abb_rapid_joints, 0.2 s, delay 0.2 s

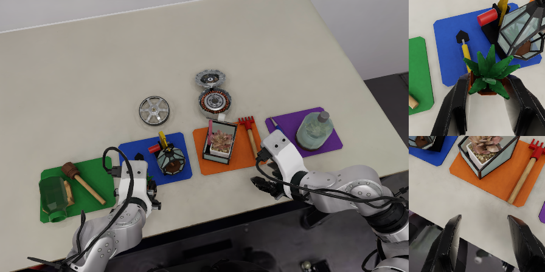R joints -25 -55 6 -29 103 71 -39, 279 -117 104, 58 36 -73, 47 -88 -7, 52. L joints -23 51 -14 -25 -89 58 44, 318 146 78, 70 -15 -70, -23 -97 -2, 30. Camera 68 60 712, 47 -10 -88, -20 -98 0
T_ROB_R: MoveAbsJ [-25.4,-54.5,6.3,-29.4,102.7,71.3,-38.5], vmax, fine, tool0;
T_ROB_R: g_MoveTo 51.7;
T_ROB_L: MoveAbsJ [-22.9,51.3,-14.3,-24.5,-88.9,58.0,44.3], vmax, fine, tool0;
T_ROB_L: g_MoveTo 29.7;

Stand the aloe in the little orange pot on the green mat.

T_ROB_R: g_MoveTo 52.4;
T_ROB_L: MoveAbsJ [-26.4,55.2,-12.6,-10.9,-80.6,56.1,30.4], vmax, fine, tool0;
T_ROB_L: g_MoveTo 0.0;
